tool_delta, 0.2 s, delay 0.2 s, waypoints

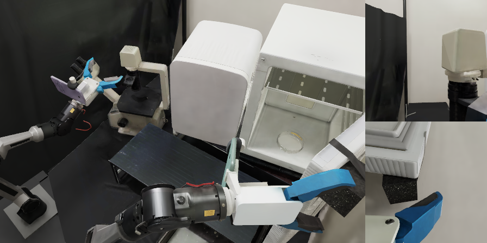R 264 437 217, 99 2 12, 0 -99 13, 130. L -297 663 928, 55 -36 76, 81 1 -58, 135. Camera 1034, 0 73 68, 100 0 0

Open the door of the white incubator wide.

R488507454497501500505 L500500500
